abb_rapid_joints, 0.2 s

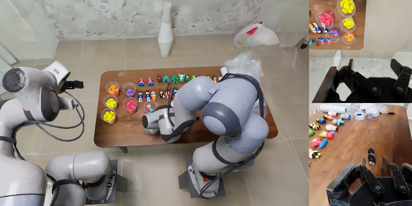R joints 1 9 44 -156 -58 111 -14, 292 -242 68, 25 -79 -57, -95 -30 0, 45. L joints 4 -62 7 -159 1 126 9, 353 362 394, 50 -2 -87, 0 100 -2, 88. Camera -117 -1 1090, 46 -3 -89, -6 -100 0
T_ROB_R: MoveAbsJ [1.1,8.8,43.8,-156.0,-57.6,111.0,-13.6], vmax, fine, tool0;
T_ROB_R: g_MoveTo 44.6;
T_ROB_L: MoveAbsJ [4.4,-62.2,7.2,-158.6,0.7,126.4,8.7], vmax, fine, tool0;
T_ROB_L: g_MoveTo 88.0;

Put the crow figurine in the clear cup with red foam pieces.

T_ROB_R: MoveAbsJ [0.4,16.1,38.4,-155.7,-66.4,112.0,-8.0], vmax, fine, tool0;
T_ROB_R: g_MoveTo 45.2;
